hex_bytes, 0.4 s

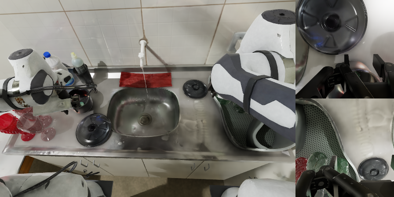R 263 533 340, 3 100 8, -96 0 29, 88. L -404 644 369, -1 100 -2, -97 -2 -23, 44. Camera 914, -5 83 55, 100 7 0

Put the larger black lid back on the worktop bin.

8008008008008008000009196D88F880B7E4632802
